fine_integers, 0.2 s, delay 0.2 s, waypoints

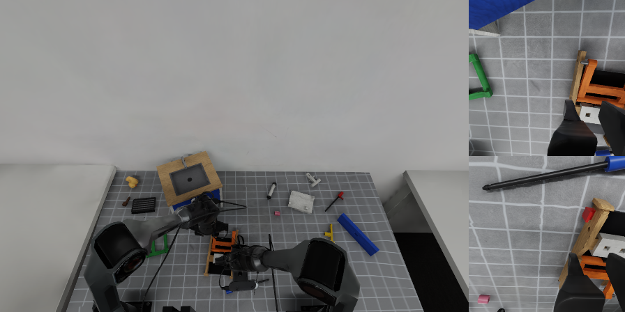R 179 -32 63, 26 4 -97, -9 100 2, 33. L 259 69 108, 4 4 -100, -3 -100 -4, 29. Camera -78 -27 965, 63 1 -78, 1 -100 0
17934,-3169,6349,-1225,28776,441,3332,25900,6921,10775,-30967,495,-646,2868

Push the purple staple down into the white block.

19743,-3391,6514,1372,28795,479,3468,24720,11736,15544,-29776,3492,-2107,2750
